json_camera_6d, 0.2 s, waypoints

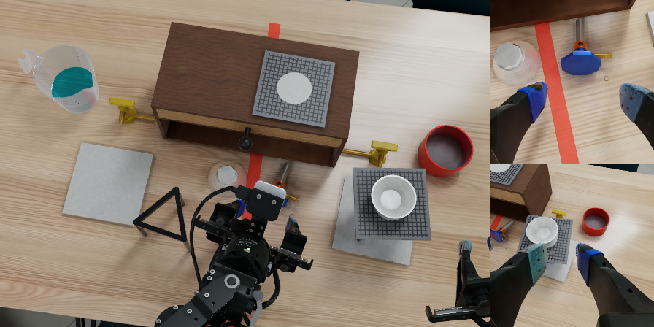R 262 90 653, -9 -66 74, 99 -10 3, 25. L 32 74 863, 26 -41 88, 93 35 -12, 64. Camera 899, 0 -31 -95
{"right": {"position": [0.262, 0.090, 0.653], "rotation": [-0.057, -0.741, -0.669, 0.995, -0.101, 0.027], "gripper": 0.025}, "left": {"position": [0.032, 0.074, 0.863], "rotation": [0.258, -0.845, -0.468, 0.930, 0.349, -0.117], "gripper": 0.064}}

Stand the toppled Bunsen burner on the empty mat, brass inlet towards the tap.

{"right": {"position": [0.261, 0.090, 0.654], "rotation": [-0.057, -0.741, -0.669, 0.995, -0.101, 0.027], "gripper": 0.026}, "left": {"position": [0.031, 0.074, 0.864], "rotation": [0.263, -0.844, -0.468, 0.928, 0.353, -0.116], "gripper": 0.065}}
